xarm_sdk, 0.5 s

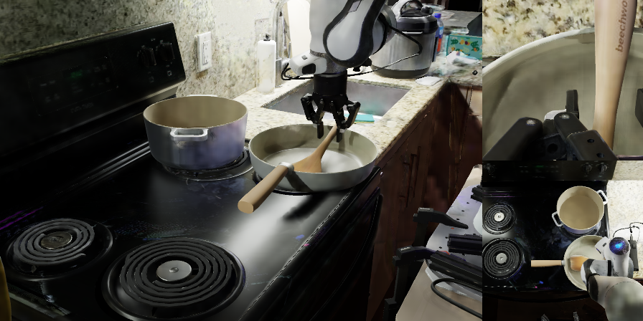R 419 -146 120, -1 -13 -99, -100 4 0, 43. Camera -16 1007 594, 46 -79 -41, -86 -51 0
arm.set_servo_cartesian([419.1, -146.0, 120.3, 179.9, -7.6, -92.6])
arm.set_gripper_position(420)

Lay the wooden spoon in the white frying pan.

arm.set_servo_cartesian([417.4, -145.0, 122.0, 179.5, -7.6, -92.5])
arm.set_gripper_position(466)
